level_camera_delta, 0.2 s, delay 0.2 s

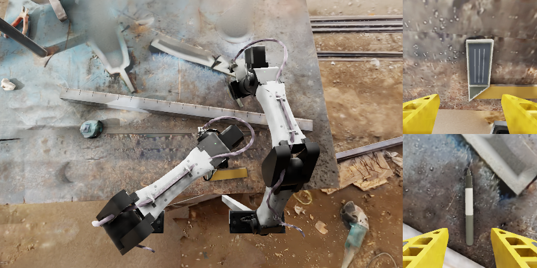R 163 719 345, -10 94 33, 90 -5 43, 45. L 39 721 64, -1 100 -2, 100 1 8, 70. Camera 804, 2 98 22, 100 -2 0

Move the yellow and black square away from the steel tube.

R500500500500500500501 L514495498502497500499
